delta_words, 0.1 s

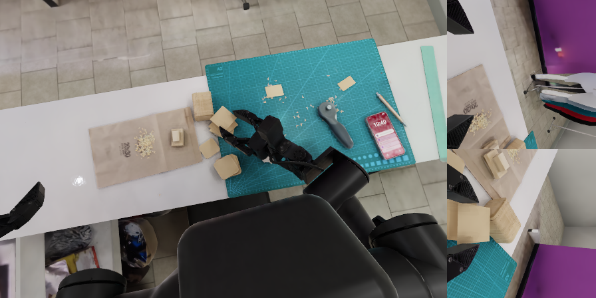R 16 658 206, -68 47 56, 64 0 77, 58. L -437 496 34, 16 58 80, 98 1 -20, 103. Camera 719, 0 98 18, 100 0 0

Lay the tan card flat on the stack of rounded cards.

R close 4 L close 2
